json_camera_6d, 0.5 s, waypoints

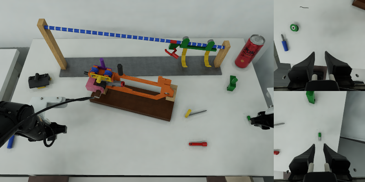R 414 105 676, -2 28 96, 100 -8 4, 24. L -282 142 650, -5 41 91, 100 -2 6, 29. Camera 705, -1 -50 -87
{"right": {"position": [0.414, 0.105, 0.676], "rotation": [-0.090, -0.958, 0.274, 0.996, -0.080, 0.045], "gripper": 0.024}, "left": {"position": [-0.282, 0.142, 0.650], "rotation": [-0.041, -0.914, 0.404, 0.998, -0.019, 0.060], "gripper": 0.029}}

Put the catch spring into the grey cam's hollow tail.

{"right": {"position": [0.414, 0.104, 0.675], "rotation": [-0.095, -0.958, 0.269, 0.995, -0.088, 0.040], "gripper": 0.023}, "left": {"position": [-0.306, 0.141, 0.654], "rotation": [0.122, -0.925, 0.360, 0.977, 0.175, 0.120], "gripper": 0.030}}
